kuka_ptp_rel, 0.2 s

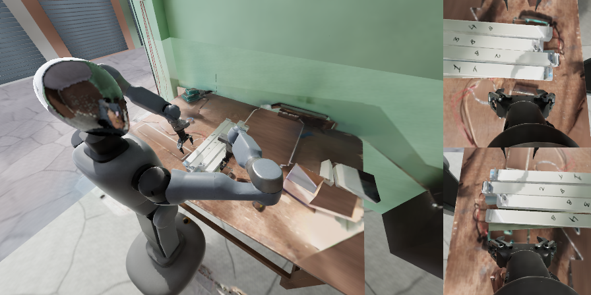R joints -140 -30 98 104 28 -33 -61, 425 -213 66, 0 22 -98, 100 4 1, 103. L joints 119 55 -73 -109 -73 38 27, 409 85 64, 2 -21 -98, -100 -6 0, 103. Camera -119 -527 874, 59 37 -72, 53 -85 0

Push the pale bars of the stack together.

R: PTP_REL {A1 -1.65, A2 -1.47, A3 -2.23, A4 -0.82, A5 1.23, A6 0.97, A7 4.23}
L: PTP_REL {A1 3.45, A2 1.98, A3 0.17, A4 1.43, A5 -0.85, A6 -0.79, A7 -3.13}
